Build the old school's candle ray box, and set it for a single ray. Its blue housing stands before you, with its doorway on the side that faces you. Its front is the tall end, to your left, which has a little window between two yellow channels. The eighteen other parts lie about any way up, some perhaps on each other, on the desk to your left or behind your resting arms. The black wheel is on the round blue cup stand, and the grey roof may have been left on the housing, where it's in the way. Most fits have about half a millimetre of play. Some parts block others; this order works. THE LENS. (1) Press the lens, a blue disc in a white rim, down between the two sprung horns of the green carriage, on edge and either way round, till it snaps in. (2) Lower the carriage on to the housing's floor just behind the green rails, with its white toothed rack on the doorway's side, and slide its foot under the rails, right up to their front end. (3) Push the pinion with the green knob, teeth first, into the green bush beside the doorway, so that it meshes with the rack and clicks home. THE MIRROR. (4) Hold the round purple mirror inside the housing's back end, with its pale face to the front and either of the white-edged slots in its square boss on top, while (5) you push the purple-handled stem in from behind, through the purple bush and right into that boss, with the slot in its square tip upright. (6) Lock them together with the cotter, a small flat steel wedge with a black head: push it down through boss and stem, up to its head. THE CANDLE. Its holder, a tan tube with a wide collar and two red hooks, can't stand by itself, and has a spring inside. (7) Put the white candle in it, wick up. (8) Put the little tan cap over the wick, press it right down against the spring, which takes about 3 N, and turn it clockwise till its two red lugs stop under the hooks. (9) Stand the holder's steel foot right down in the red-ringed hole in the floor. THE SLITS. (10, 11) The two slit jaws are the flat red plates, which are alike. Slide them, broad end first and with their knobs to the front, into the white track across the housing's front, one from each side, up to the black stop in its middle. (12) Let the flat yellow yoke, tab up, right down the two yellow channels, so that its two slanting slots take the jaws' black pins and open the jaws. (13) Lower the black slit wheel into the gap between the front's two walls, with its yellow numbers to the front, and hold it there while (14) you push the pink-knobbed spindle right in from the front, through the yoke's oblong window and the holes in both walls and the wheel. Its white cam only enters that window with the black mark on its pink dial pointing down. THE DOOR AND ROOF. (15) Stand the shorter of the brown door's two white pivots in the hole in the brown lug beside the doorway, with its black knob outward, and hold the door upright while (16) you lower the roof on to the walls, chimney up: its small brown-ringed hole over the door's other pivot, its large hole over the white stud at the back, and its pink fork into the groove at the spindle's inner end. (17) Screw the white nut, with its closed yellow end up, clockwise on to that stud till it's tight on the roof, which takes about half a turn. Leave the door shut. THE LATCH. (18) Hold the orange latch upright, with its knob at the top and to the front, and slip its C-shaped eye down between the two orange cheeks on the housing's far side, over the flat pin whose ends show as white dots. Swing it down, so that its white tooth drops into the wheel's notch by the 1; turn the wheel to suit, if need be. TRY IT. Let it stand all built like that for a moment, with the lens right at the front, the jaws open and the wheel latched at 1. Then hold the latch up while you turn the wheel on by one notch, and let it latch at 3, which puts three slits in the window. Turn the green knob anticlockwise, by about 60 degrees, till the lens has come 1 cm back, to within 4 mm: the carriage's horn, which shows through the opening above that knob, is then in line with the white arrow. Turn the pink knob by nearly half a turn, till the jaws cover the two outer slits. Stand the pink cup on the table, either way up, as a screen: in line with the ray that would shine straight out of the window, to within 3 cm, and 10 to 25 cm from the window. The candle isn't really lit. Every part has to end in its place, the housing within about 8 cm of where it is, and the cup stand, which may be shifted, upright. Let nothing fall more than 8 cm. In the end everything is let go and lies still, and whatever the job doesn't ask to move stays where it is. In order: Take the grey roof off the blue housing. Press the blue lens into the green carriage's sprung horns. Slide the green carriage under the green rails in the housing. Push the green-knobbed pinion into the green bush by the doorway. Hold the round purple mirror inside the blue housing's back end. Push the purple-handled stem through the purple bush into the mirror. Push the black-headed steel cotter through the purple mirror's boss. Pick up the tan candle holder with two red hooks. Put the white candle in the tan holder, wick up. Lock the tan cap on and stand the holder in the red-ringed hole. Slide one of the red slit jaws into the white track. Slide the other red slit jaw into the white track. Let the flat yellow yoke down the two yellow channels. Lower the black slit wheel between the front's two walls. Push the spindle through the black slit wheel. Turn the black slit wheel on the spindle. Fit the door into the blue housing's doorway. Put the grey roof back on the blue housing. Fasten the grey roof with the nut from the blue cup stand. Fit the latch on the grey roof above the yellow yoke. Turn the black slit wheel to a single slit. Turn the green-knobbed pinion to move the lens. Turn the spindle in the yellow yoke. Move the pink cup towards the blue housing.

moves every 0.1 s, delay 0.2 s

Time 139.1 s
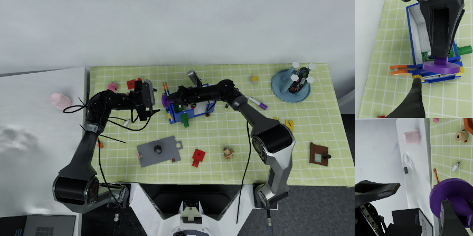C571 R480703339407537501537593492018 L470693334558576531513529405070

R498493499
R499494500
R500495500
R500496499
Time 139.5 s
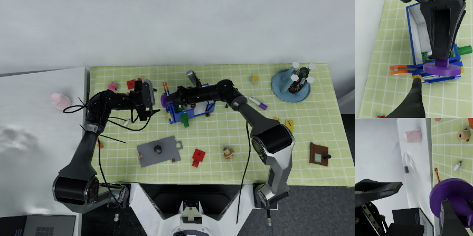C571 R479702339407537501537593493018 L470693334558576531513529405070

R500498499
hold
hold
hold
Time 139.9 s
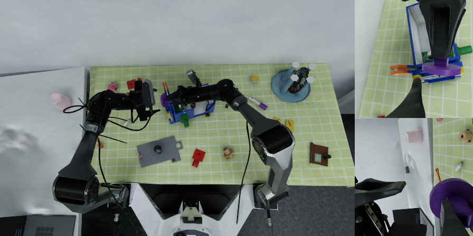C571 R479701339407536501536593494018 L470693334558576531513529405070

L505506505500501500500
L510512508
L509511509501501500500
L509509510502501500500
L508508510
L509507509
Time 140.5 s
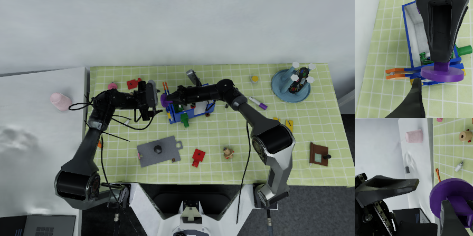C571 R479701339407536501536593494018 L472697335557577528510528404070

L507505508
L506504507
L506503507
L506503507
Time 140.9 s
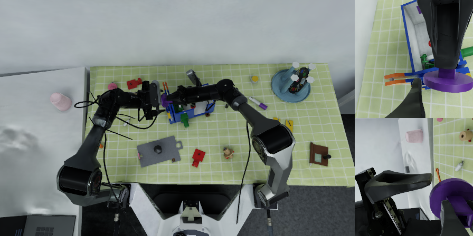C571 R479701339407536501536593494018 L474700337557577528509528404070

L505502506
L504502506
L504502505
L504501505
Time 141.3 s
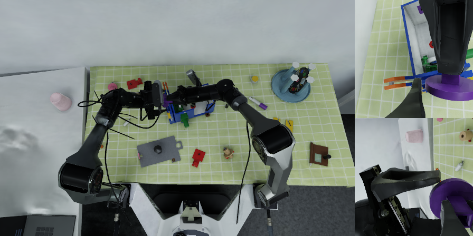C571 R479701339407536501536593494018 L476702338557577528509528405070

L502499504
L501498504
L501498503
L501498503
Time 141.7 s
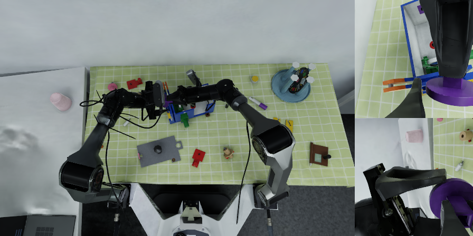C571 R479701339407536501536593494018 L477703338557577528509528405070

L501497503
L501497503
L501498502
L501498501
hold
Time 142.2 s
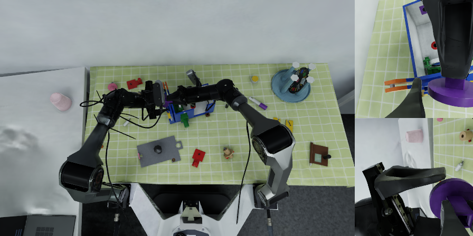C571 R479701339407536501536593494018 L477703339558576529510529405070

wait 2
L500498500
L500497500
L500497500
L500498500
L500498500500501500474
L500498500500501500474
L500498500500501500487
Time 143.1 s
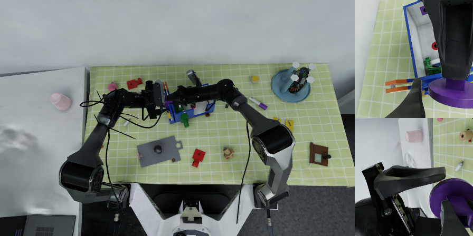C571 R479701339407536501536593494018 L477703339558576529510529405063

L500498500500501500489
L500499500500501500489
L500499500500500500489
hold
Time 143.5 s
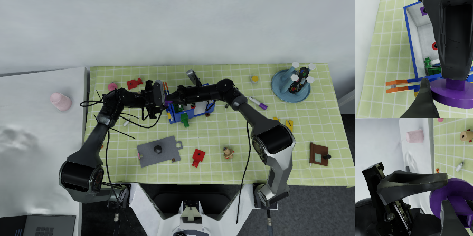C571 R479701339407536501536593494018 L477702339558576529510529405055

hold
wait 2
R500501499500499500514
R500500500500499500514
R500501500500500500510
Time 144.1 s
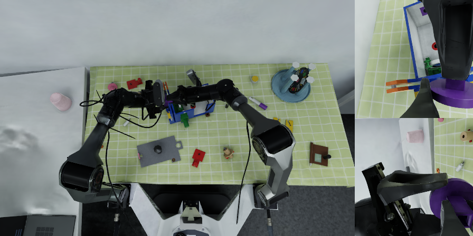C571 R479701339407536501536593494019 L477702339558576529510529405055

L500502499
L500502499
L500502499
R504500501
R508498501
R513496501
R517495500
R516495500
